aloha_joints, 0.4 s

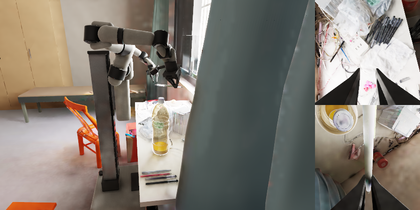R joints -70 120 -55 -119 -17 -64 -41, 264 -353 383, 28 20 -94, 47 83 32, 8. L joints -62 121 -76 -135 18 -29 -52, 233 232 276, 10 -58 -81, -95 17 -25, 24. Camera 46 -1248 614, 13 93 -34, 99 -14 0
[-1.084, 2.111, -1.334, -2.350, 0.307, -0.499, -0.914, 0.27, -1.216, 2.099, -0.955, -2.075, -0.290, -1.119, -0.717, 0.09]

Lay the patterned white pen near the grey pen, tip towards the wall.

[-1.008, 2.154, -1.415, -2.340, -0.017, -0.312, -0.820, 0.27, -1.324, 2.085, -1.151, -2.040, -1.021, -1.123, -0.424, 0.00]
